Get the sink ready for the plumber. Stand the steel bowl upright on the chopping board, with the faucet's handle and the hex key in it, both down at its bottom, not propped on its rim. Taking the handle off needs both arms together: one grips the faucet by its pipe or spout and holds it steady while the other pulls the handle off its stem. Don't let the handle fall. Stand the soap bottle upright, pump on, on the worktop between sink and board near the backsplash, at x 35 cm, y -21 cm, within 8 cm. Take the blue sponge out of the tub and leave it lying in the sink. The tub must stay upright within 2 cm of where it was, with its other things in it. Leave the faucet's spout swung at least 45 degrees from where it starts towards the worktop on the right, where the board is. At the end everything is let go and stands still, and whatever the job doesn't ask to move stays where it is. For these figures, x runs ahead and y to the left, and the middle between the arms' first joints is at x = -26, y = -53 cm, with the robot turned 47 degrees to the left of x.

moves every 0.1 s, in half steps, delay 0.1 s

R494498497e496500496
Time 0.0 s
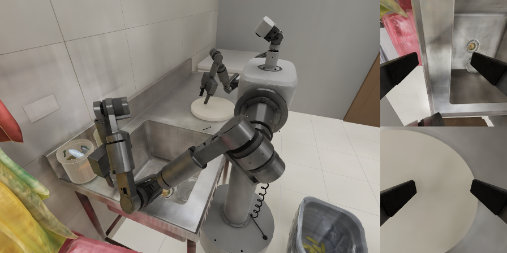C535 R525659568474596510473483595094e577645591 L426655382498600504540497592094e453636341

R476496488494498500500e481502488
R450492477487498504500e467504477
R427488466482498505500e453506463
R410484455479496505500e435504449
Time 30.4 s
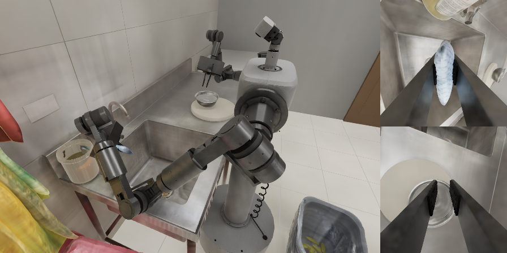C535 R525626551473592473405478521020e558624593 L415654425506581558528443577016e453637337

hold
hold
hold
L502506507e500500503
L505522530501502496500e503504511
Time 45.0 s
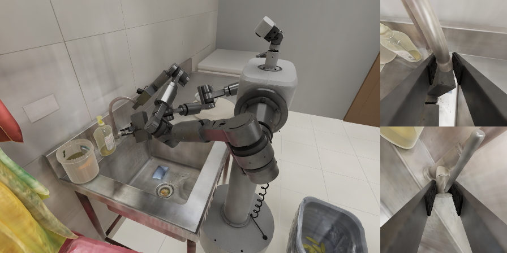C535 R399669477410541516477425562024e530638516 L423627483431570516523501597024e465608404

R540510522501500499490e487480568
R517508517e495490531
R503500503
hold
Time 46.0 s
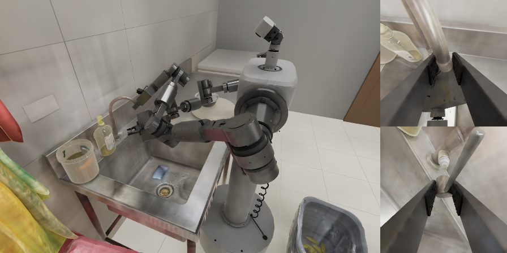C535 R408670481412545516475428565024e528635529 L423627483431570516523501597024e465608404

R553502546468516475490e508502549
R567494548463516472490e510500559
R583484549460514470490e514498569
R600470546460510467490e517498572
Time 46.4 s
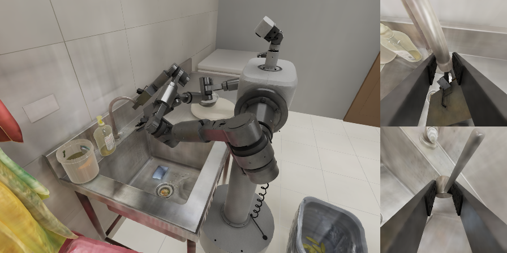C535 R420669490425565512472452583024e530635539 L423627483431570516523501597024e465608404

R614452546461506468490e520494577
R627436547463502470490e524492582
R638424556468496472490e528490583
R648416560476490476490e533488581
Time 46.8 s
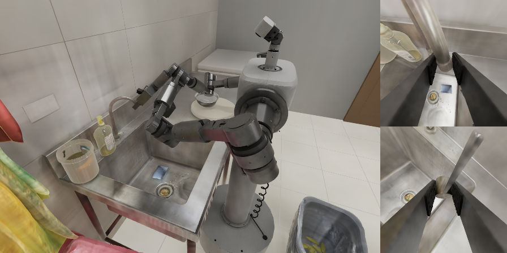C535 R446657499442581492467485593024e534634556 L423627483431570516523501597024e465608404

R657418568481486482490e537488580
R661422581490484487490e542486580
R659436586498484490490e541484573
R653450589507484493490e541482567
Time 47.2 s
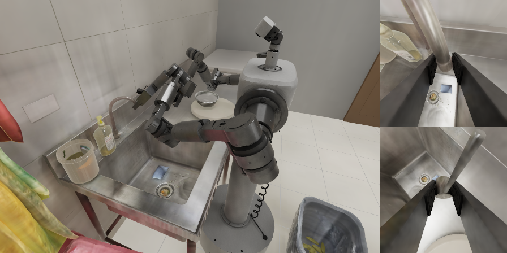C535 R480640515455586478456500590024e542631573 L423627483431570516523501597024e465608404

R643466591513484496490e541482562
R626478591516488498490e542484554
R608486582516490498490e535486545
R586492569516494498490e529488536
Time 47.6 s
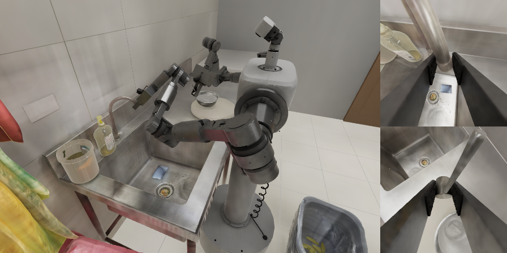C535 R509633534459589481446493584024e551628585 L423627483431570516523501597024e465608404

R560496553514496500490e520490525
R534500530508498500490e513494515
R512500511e506498506
hold
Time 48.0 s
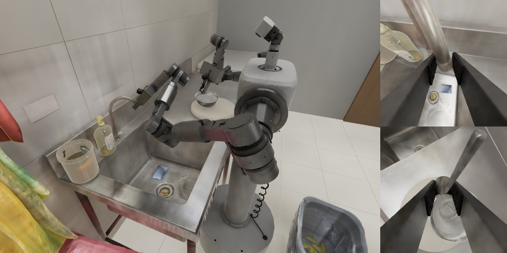C535 R521632543460591487444487582024e555626590 L423627483431570516523501597024e465608404

hold
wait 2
R509536528503504486490e529518514
R538622593511516455490e594552541
R583686641516524432490e645570554
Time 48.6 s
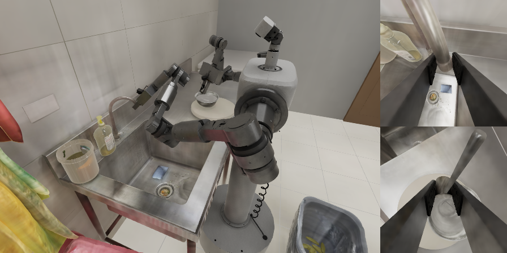C535 R522639548468594490445490583024e560629592 L423627483431570516523501597024e465608404

R590658620515522442490e627550542
R549572556507512473490e560520519
R510514513
hold
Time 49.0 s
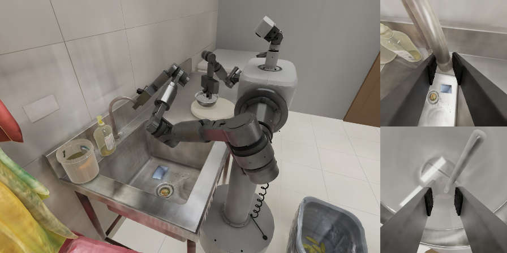C535 R535664567499600500454500589024e580637600 L423627483431570516523501597024e465608404

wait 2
R500500500500500500515 L500500500500500500540
R499500499500500500515 L500500500500500500540
R499500499500500500511 L500500500501498499530e510514507
L500500500500498500506e510514507
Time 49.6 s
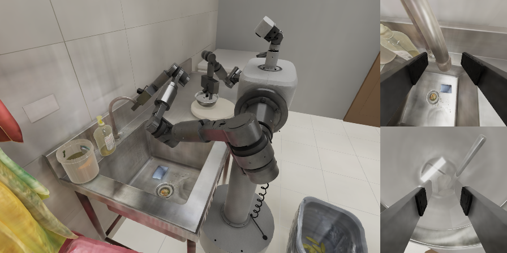C535 R535664567499600500454500589038e580637600 L423627484431570516524501597061e465608405

hold
hold
R497484500496500504500e504496504
R487448502485502516500e512484514
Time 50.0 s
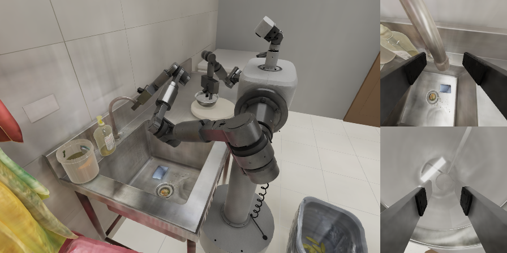C535 R535663567499600499453500588038e580637600 L424627484431570516524501597064e466609406

R479406505475502529500e519472524
R483380509472500537500e523466528
R492386509477500536500e523470525
R499422507485500524500e517478517
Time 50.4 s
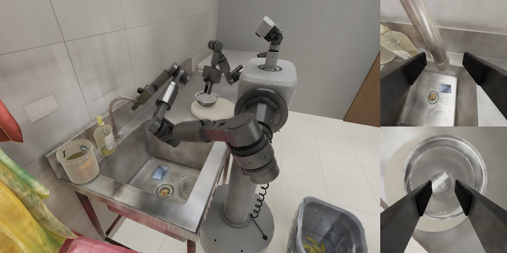C535 R532643568477596482453505588038e583632604 L424627484431570516524501597064e466609406

R500468503496500510500e507492507
R499494501
hold
hold
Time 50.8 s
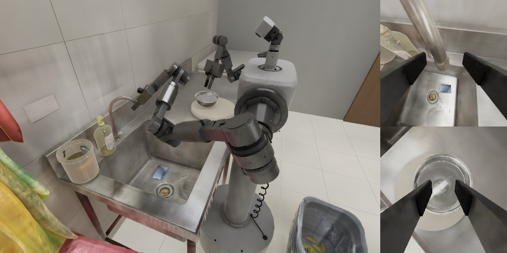C535 R531635569469593478453505588038e585629606 L424627484431570516524501597064e466611405

hold
L503510500503506500500e500522492
L511534497507516504500e511576474
L521556487513522507500e529630456
L521562467514520508500e544650443
L522556452513514507500e554636441
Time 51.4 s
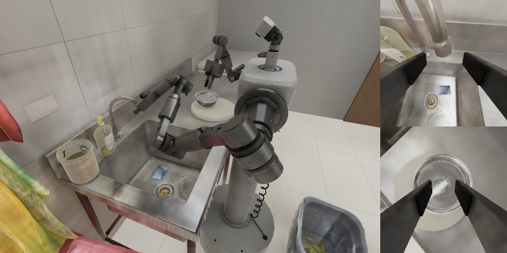C535 R531635569469593478453505588038e585629606 L427634483431566529536496593064e470627400

L515538459510508504500e542592457
L505516483e518536481
L501506496
hold
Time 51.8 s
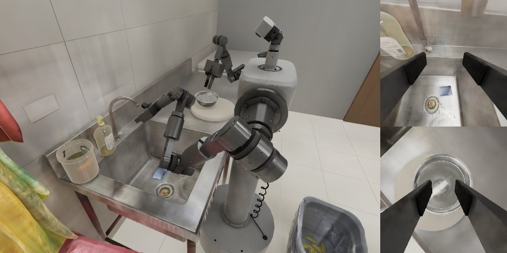C535 R531635569469593478453505588038e585629606 L429641476431562536541492591064e476645391

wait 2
L457496464500490508500e487504476
L366480379499470527500e458516420
L316458311496460541500e441520377
L357456334496468535500e453512393
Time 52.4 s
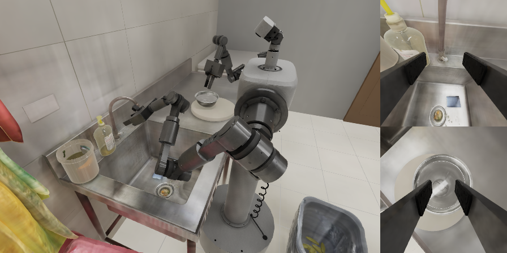C535 R531635569469593478453505588038e585629606 L411637460418552526529497596064e472646383

L441482423497486514500e481504451
L490498485
hold
hold
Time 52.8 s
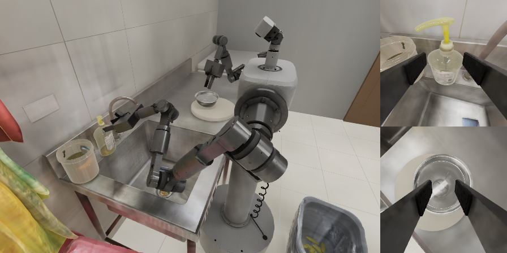C535 R531635569469593478453505588038e585629606 L398633444411543516518501598064e466647370

hold
L475504509e490490496
L431512520e470472488
L424512518e469468486
L461506506e484484493
L492500500
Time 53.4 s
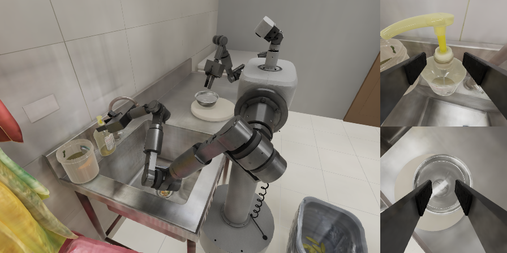C535 R531635569469593478453505588038e585629606 L387635447411543517519501598064e463644369

hold
hold
hold
L500500500500500500460
L500500500500500500460
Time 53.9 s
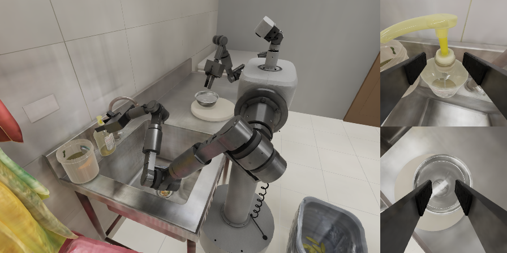C535 R531635569469593478453505588038e585629606 L386635447411543517519501598054e462643369

L500500500500500500460
L500500500500500500469e511510508
L500500500500500500469e511510508
L501502501500500500470
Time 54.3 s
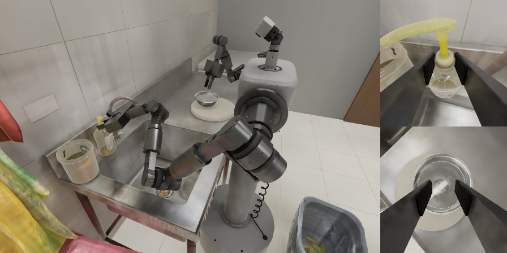C535 R531635569469593478453505588038e585629606 L386634447411542517519501598032e463644369

hold
hold
L527492521501506499490e502498510
L599474573503526491490e505492530
L678456618503550486490e508484549
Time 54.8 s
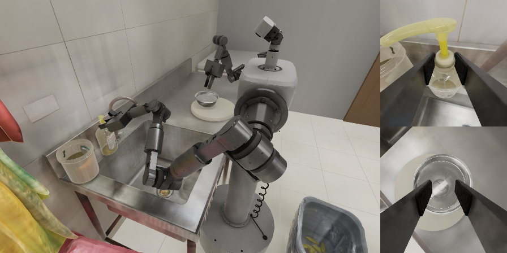C535 R531635569469593478453505588038e585629606 L392634451413544521523500597032e464644371

L723448620501562487490e511480558
L711454590497560492490e511480552
L642472548496540496490e509486537
L557490516499516499490e505494515
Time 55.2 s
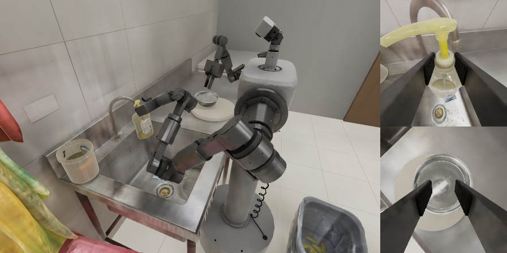C535 R531635569469593478453505588038e585629606 L434624473433551554561497579032e466640381

L511498503
hold
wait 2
L500500508e500498503
L503502528497506503490e500494508
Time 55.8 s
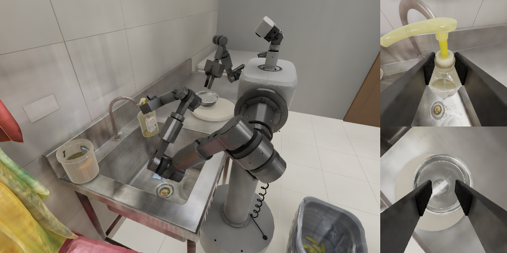C535 R531635569469593478453505588038e585629606 L439623474435551556564497577032e466640383

L507504554496514504490e502490513
L510506579496520504490e500486517
L514508597496524504490e502480524
L518512611494528506490e501476528
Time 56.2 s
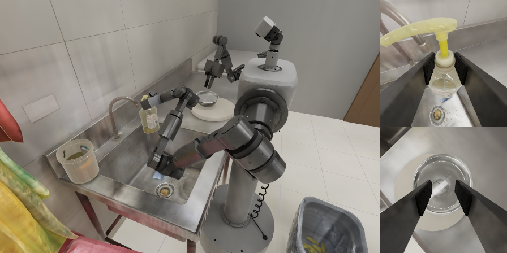C535 R531635569469593478453505588038e585629606 L440625487440551562573501569032e466637386

L520516617496530504490e502472532
L522518621497530503490e503472534
L523516620499530501490e505468535
L523514614500530500490e503468534
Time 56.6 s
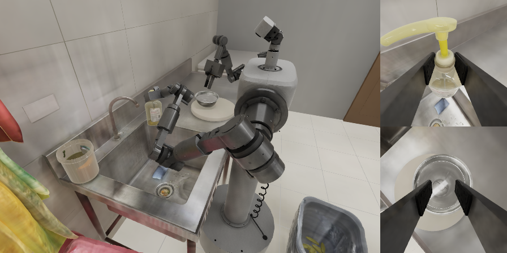C535 R531635569469593478453505588038e585629606 L445628513454551573586505550032e467632392

L520512609503528500490e505468532
L517508600507524498490e506470531
L514504586508520497490e506472528
L510500573508518497490e506474525
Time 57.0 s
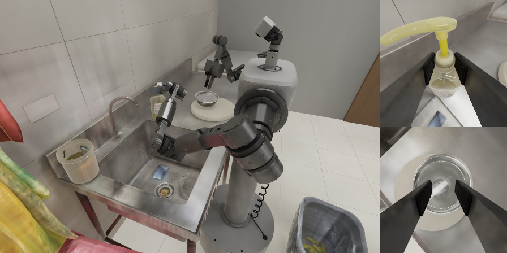C535 R531635569469593478453505588038e585629606 L449631536470549582595504532032e468625399

L505498561510514498490e506476523
L502496549507510498490e505480518
L502494535506506500490e505484515
L502496518504504499490e502492507
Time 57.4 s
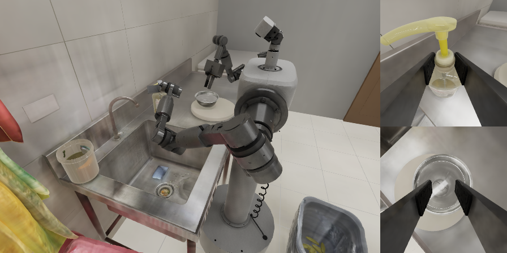C535 R531635569469593478453505588038e585629606 L450630548479544587597501523032e469621404

L499500504e500498500
hold
hold
hold
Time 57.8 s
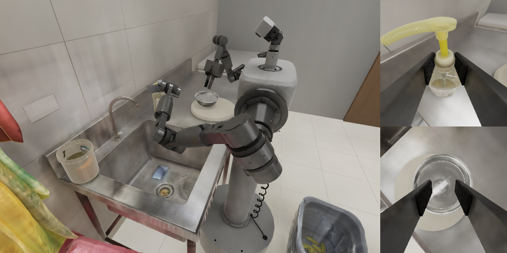C535 R531635569469593478453505588038e585629606 L450630549480543588598500522032e470620404

hold
L499512501e503508500
L499534501e507520496
L501538499e506522494
L501522499e501512496
L500504500
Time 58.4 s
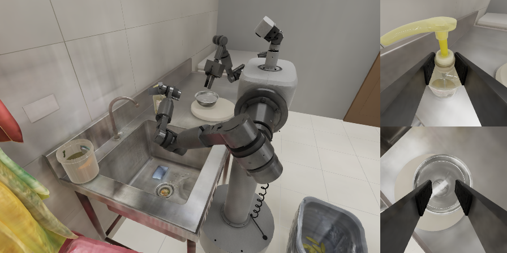C535 R531635569469593478453505588038e585629606 L450634550481542589598501521032e471622404

hold
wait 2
L500502500500500500534
L500502500500500500534
L500500500500500500525
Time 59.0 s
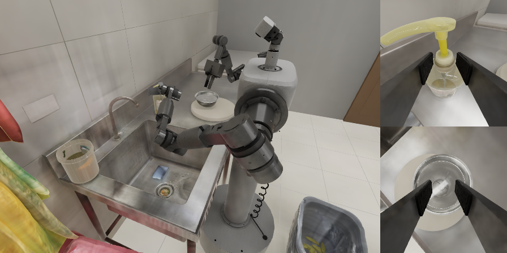C535 R531635569469593478453505588038e585629606 L450634550481542589598501521051e471623404

Le510510504
Le510510504
hold
hold
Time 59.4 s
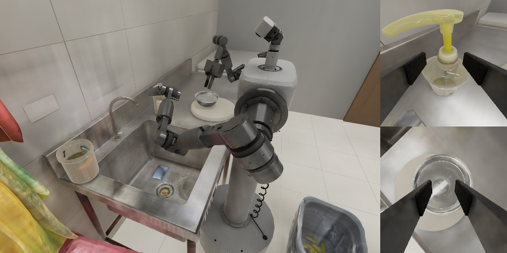C535 R531635569469593478453505588038e585629606 L449635550480543588598500522065e471624404

L501498490e498508493
L506494465e491524475
L512488436e482538455
L514488419499502499500e481542445
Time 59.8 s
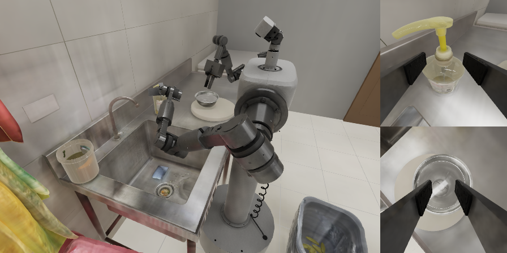C535 R531635569469593478453505588038e585629606 L452633545481542589598501521065e471627401

L514484422e484538448
L510490446e491526463
L502498477e497512486
L499500496
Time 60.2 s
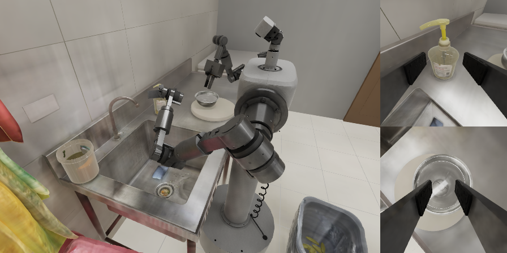C535 R531635569469593478453505588038e585629606 L454631532482543589598500520065e468634392

L500500500
hold
hold
hold
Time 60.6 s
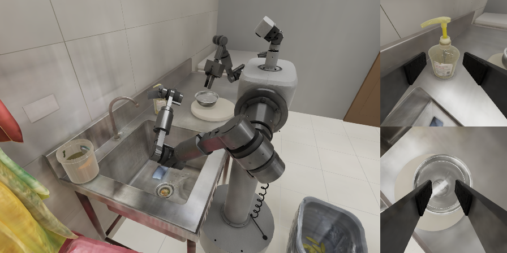C535 R531635569469593478453505588038e585629606 L454631531482543588598500520065e468634392

hold
hold
hold
hold
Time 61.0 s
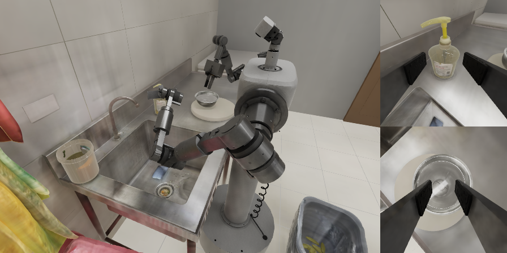C535 R531635569469593478453505588038e585629606 L454631531482543588598500520065e468634392

hold
hold
hold
hold
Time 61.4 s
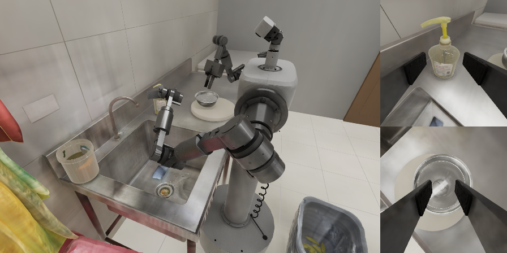C535 R531635569469593478453505588038e585629606 L454631531482543588598500520065e468634392

done
